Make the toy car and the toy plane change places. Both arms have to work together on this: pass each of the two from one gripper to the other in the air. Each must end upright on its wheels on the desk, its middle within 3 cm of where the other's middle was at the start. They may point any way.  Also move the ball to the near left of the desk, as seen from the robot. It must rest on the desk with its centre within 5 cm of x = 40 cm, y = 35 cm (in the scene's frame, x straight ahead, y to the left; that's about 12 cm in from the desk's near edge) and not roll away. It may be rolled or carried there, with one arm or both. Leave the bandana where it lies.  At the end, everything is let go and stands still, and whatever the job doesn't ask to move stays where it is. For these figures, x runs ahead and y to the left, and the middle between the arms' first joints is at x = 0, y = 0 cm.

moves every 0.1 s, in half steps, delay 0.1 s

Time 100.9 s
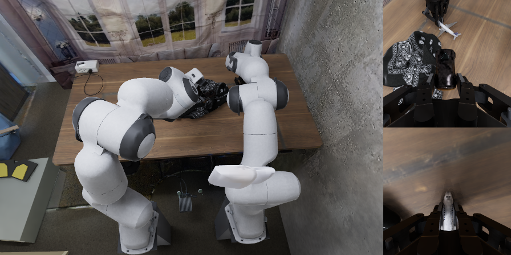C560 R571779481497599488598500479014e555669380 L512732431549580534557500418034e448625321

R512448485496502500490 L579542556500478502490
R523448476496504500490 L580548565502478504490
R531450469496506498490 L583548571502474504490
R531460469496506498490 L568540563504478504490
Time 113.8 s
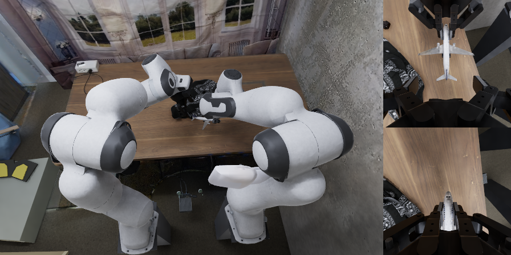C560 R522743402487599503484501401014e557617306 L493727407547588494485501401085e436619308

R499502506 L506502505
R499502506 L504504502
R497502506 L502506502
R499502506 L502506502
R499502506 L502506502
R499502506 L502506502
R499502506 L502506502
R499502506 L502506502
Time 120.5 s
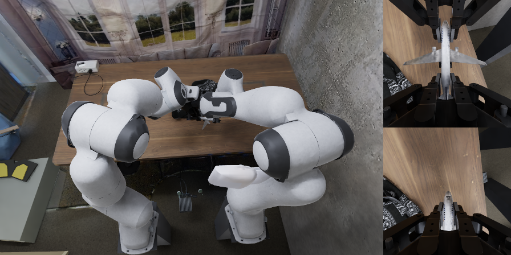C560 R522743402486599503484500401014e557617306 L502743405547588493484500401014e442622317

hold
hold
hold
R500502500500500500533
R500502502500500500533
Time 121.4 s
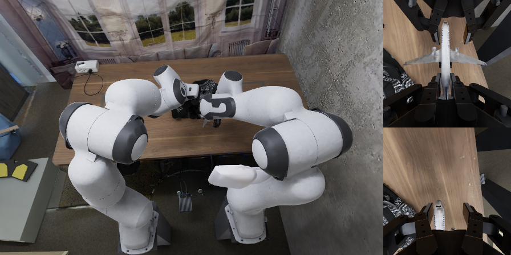C560 R522746400487599500484498401047e557617307 L503740406547588494485502401014e442622316

R496482516 L499522494
R497486512 L498520496
R497490506 L498518498
R498494500 L500514500
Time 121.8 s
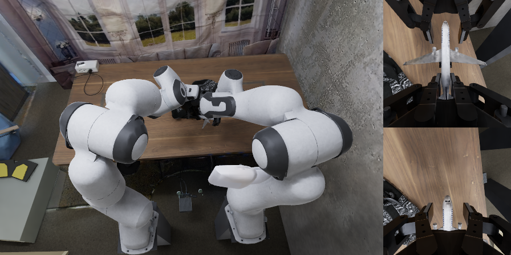C560 R522744403486599502484500401047e557617307 L502742405547588493485500401014e442622316

R500498498 L502508502
R500498496 L502502504
R502490496 L501498506
R502480496 L501496506
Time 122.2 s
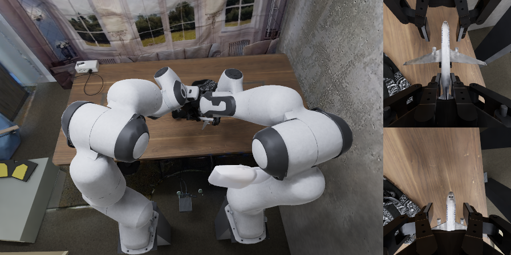C560 R522744403486599502484500401047e557617306 L502744405546588492485499401014e442622317

R506454499500500500538 L501496506
R510430499498500500538 L502496504
R513410507498500498536 L489500507
R516400516498500498523 L477504510502498498490
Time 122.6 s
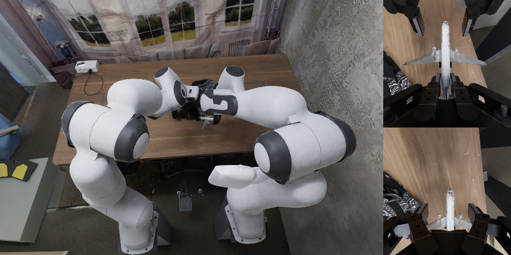C560 R521737404484599503484500401074e558617303 L502743405546588493485500401014e442622317

R517422514498500496510 L475504509
R519444514499500494500 L448510515500496498490
R517464514497500492500 L424518518498494500490
R517478514497500492500 L416522519498492500490
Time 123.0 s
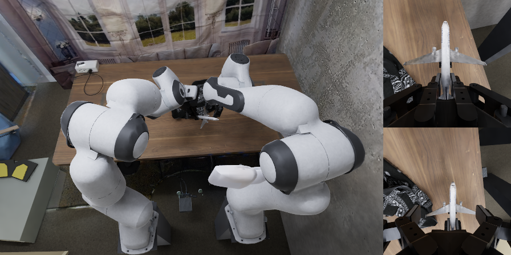C560 R522725407483598504484501401084e560618298 L498744408546589495486502401014e441622318

R515488510497500492500 L406524518498492500490
R515496506497500492500 L404526518496492498490
R516502500495500491500 L404526518496492498490
R514504497495500491500 L422520512496494498490
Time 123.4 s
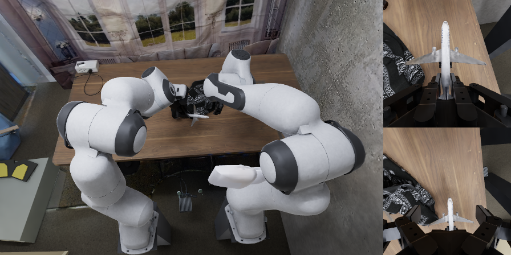C560 R522723408482598504484501401084e560618298 L484747412545589498491502400014e439623319

R514504499495500491500 L425520510496494498490
R514504499497500492500 L423520510496494496490
R512504501497502492500 L414520513494494495490
R506504503497502494500 L427518510494496495490
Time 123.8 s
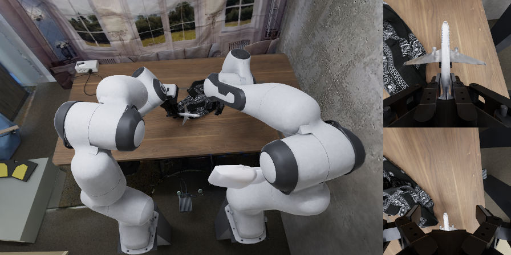C560 R524723408485599503485501401084e560618298 L473750415545589499494503400014e438623322

R502504502 L424518512494494495490
R498504504 L424518518496494496490
R498504504 L417518524496494496490
R496502502 L431516521497496494490
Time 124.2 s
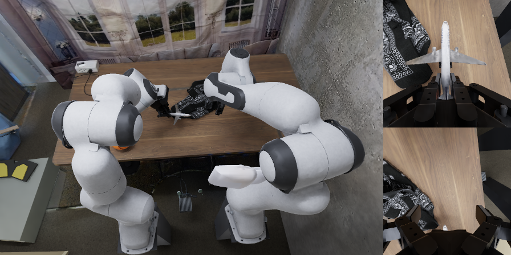C560 R524723408486599502484500401084e560618299 L461753417544590501497502400014e436624324

L427516525497494494490
L425518526497494494490
R496498498 L416520529497494494490
R496498498 L431516525495494493490
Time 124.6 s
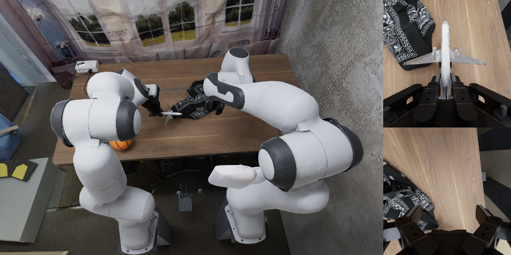C560 R524724408487599502484500401084e559618299 L449755420544590502500502400014e434625328

L429518527497494494490
L425518526497494494490
L418520530497494494490
L431516525497494494490
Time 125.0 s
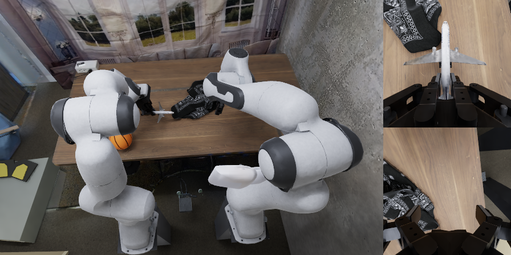C560 R524724408487599502484500401084e559618299 L438758424544590503503502400014e431628332

L427516527497494494490
L425518526497494492490
L416520529497494492490
L429516525499494492490
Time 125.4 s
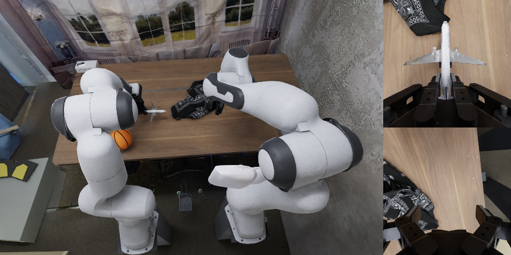C560 R524724408487599502484500401084e559618299 L427761427544590504506501400014e429630336

L427520527499494492490
L427522529499494492490
L420524532499492492490
L422536532499492492490
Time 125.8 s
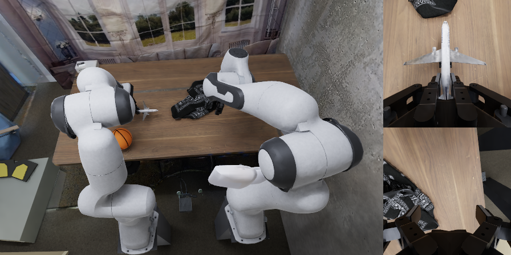C560 R524724408487599502484500401084e559618299 L416763429544590505509501400014e426633341

L433544529499494492490
L451544525499494492490
L474544519501496490490
L490540517501496490490
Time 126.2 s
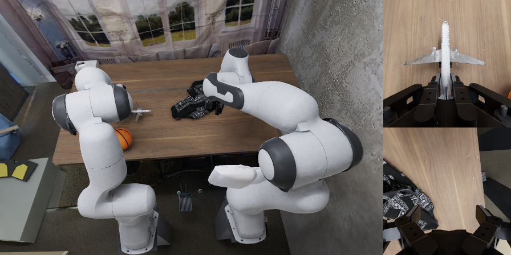C560 R524724408487599502484500401084e559618299 L406770432542590505511500401014e423638346

L501534514503496488490
L503528514503496490490
L503522514505496490490
L502518516505496490490
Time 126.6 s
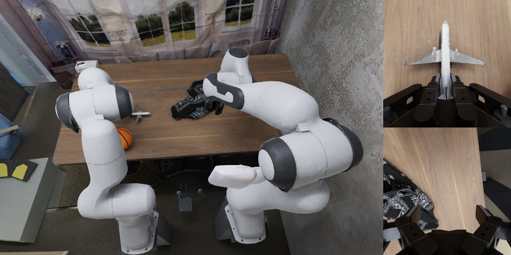C560 R524724408487599502484500401084e559618299 L405776432543590503511498401014e422642350

L502516516505496490490
L502516516505494490490
L500514516507494491490
L500514516507494493490
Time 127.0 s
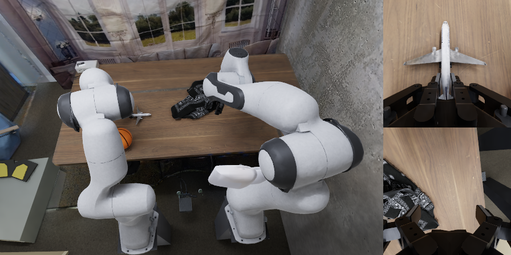C560 R524723408487599502484500401084e559618299 L405778432544590503510498401014e422644352

L500508516507494493490
L500504516505494492490
L502500516505494490490
L502500516505494490490
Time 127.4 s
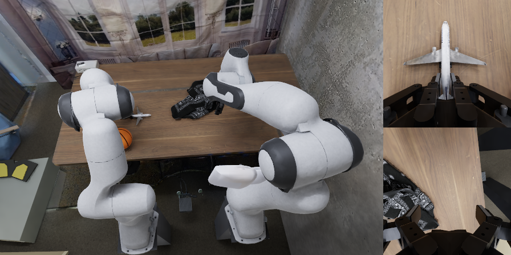C560 R524723408487599502484500401084e559618299 L405779432543590503511498401014e421644352

L502500516505494490490
L503500514505494490490
L501500512505496492490
L499500506
hold
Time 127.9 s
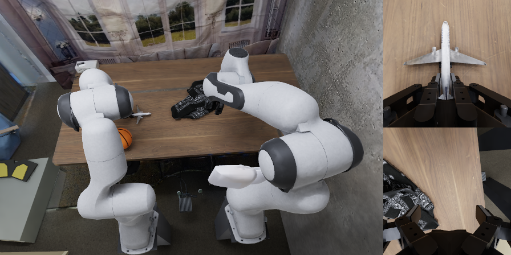C560 R524723408487599502484500401084e559618299 L405780434546589507513501401014e420645353

L504498500
L504496500
L504498498
hold
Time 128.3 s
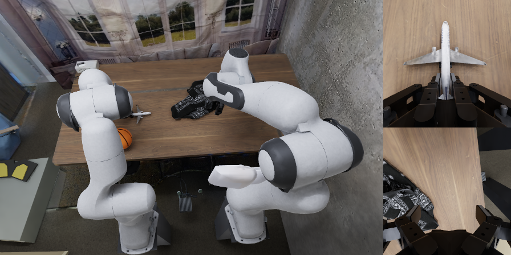C560 R524724408487599502484500401084e559618299 L405780434547588507513501401014e420645353

hold
hold
L500498498500500500533
L500498498500500500533
L500498498500500500533
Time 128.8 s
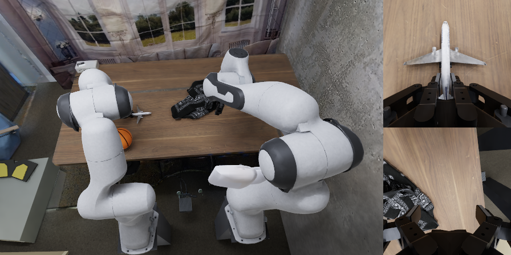C560 R524724408487599502484500401084e560618299 L405780434547588507513501401024e420645353

L500498498500500502523
L500498498500500502511
hold
hold
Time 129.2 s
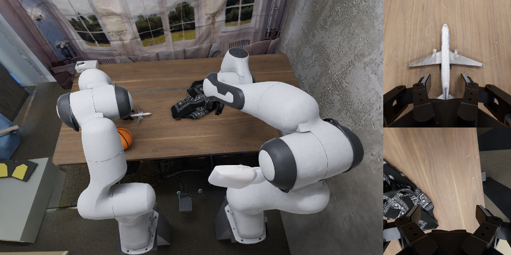C560 R524724408487599502484500401084e560618299 L405779434547588507513501401047e420645353

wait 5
L496492498
L494484497
L486462497500500502538
L479442494498500502538
L473414489498500500537
L472392483496500500525
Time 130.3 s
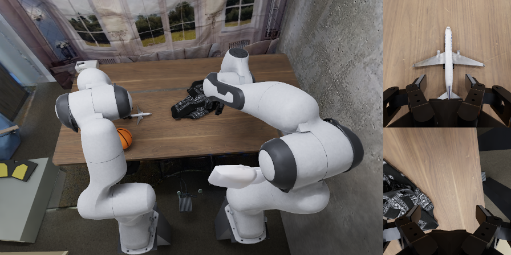C560 R524724408487599502484500401084e560618299 L403774436547588509513503401072e420642350

L472372481494500501513
L474360477494500501500
L480372478494500501500
L484390478494500501500
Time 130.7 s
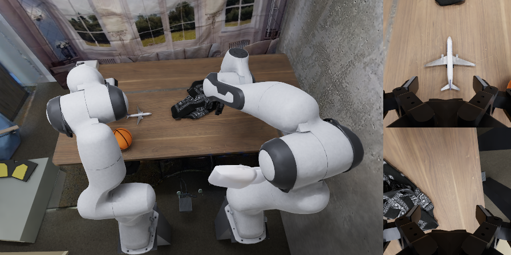C560 R524724408487599502484500401084e560618299 L400754436547588509513503401085e420636343

L490430479492500501500
L492464479492502503500
L492492481492502503500
L492506483492502503500
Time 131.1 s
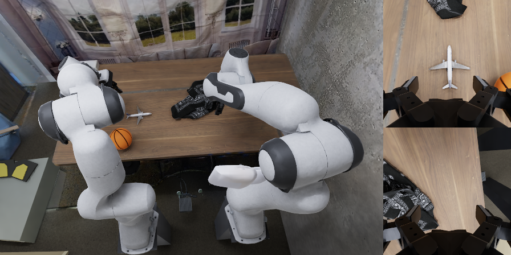C560 R524724408487599502484500401084e560618299 L399744435548587510513504401085e420631337

L492510483492500503500
L492510483492500503500
L492508483492500503500
L492508485492500503500
L493506487492500503500
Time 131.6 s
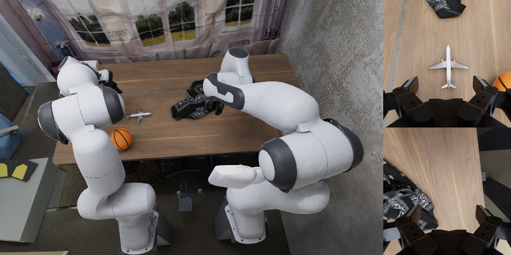C560 R524723408487599502484500401084e560618299 L399744434547588509513503401085e420631337

L495504491
L496502496
hold
hold
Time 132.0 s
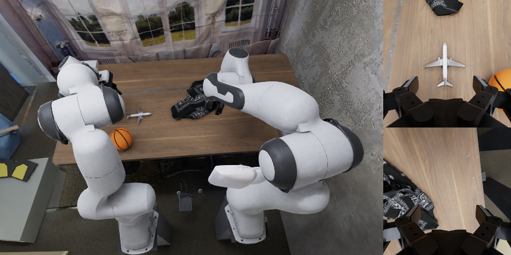C560 R524723408487599502484500401084e560618299 L398745433546588506513500401085e420631337

hold
hold
hold
hold
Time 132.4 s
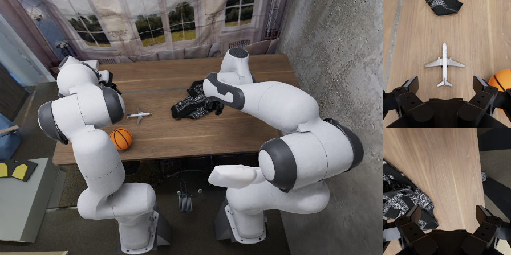C560 R524724408487599502484500401084e560618299 L398745433546588506513500401085e420631337

hold
hold
hold
hold
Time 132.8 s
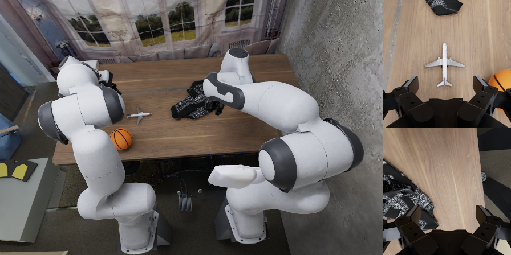C560 R524724408487599502484500401084e560618299 L398745433546588506513500401085e420631337

hold
hold
hold
hold
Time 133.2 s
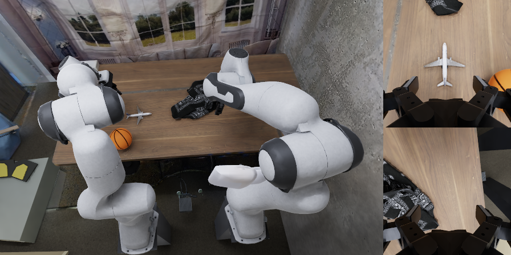C560 R524724408487599502484500401084e560618299 L398745433546588506513500401085e420631337

done
